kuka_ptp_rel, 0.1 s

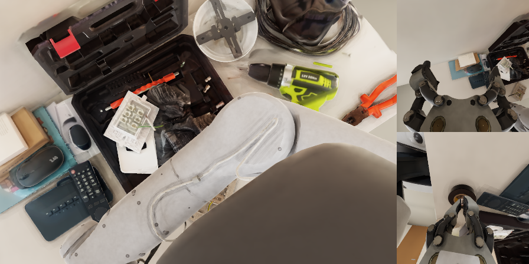R joints -11 -112 -25 -67 -14 -7 70, 232 173 36, 1 -1 -100, 97 25 0, 4. L joints 79 -53 -112 -124 36 -5 -76, 458 350 343, 79 -21 -58, -25 -97 1, 121. Camera 193 18 1012, 16 -10 -98, -54 -84 0

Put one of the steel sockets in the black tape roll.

R: PTP_REL {A1 -0.04, A2 0.10, A3 0.12, A4 0.00, A5 -0.06, A6 -0.01, A7 0.10}
R: GRIP(0.0)
